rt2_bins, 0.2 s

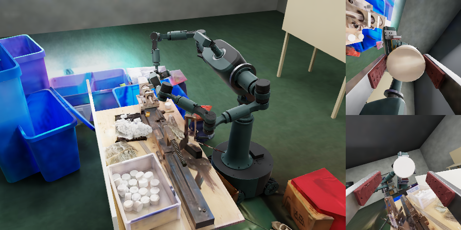R 418 -142 364, 39 81 44, 90 -22 -39, 67. L 446 -81 386, -17 -98 -10, 36 -16 92, 50. Camera 928 1533 1268, -29 -77 -56, -94 35 0

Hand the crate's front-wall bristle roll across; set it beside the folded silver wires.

0 132 138 132 128 128 128 62 128 128 128 128 128 128 141
